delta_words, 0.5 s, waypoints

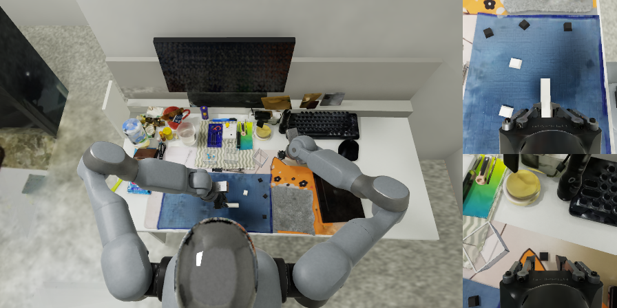R 228 1318 606, -8 94 33, 97 0 24, 35. L -32 1339 378, 34 94 0, 0 0 -100, 15. Camera 1357, -1 91 42, 100 1 0

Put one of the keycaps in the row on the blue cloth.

R right 0 tipaway 0 close 1 L right 1 down 4 away 2 close 6
